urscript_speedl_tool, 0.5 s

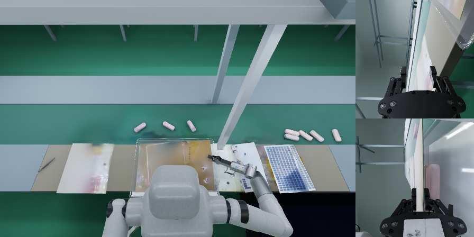R 208 1148 432, -90 13 42, 14 99 -1, 12. L -334 1146 166, -17 3 98, 13 99 -1, 39. Camera 1233, 0 84 54, 100 0 0

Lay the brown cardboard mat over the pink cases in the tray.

speedl(in_tool([0.000, 0.004, 0.002, -0.14, 0.00, 0.00]), a=5) # right
rq_move(50) # right
speedl(in_tool([0.000, 0.000, 0.000, 0.00, 0.00, 0.00]), a=5) # left
rq_move(108) # left
